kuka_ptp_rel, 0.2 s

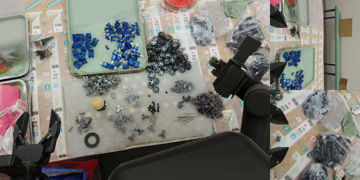R joints 14 -2 -19 -130 -69 62 -73, 358 -354 95, 44 -35 -83, -67 -74 -3, 52. L joints -6 97 -86 -134 35 -45 56, 286 303 228, 94 -11 -32, -11 -99 1, 78. Camera 157 35 853, 22 -4 -97, -20 -98 0

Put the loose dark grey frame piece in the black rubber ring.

R: PTP_REL {A1 -0.80, A2 0.62, A3 0.99, A4 1.81, A5 0.85, A6 -2.73, A7 -1.68}
R: GRIP(51.9)
L: PTP_REL {A1 0.24, A2 4.06, A3 0.15, A4 -0.68, A5 3.12, A6 -1.98, A7 -4.03}
L: GRIP(78.4)
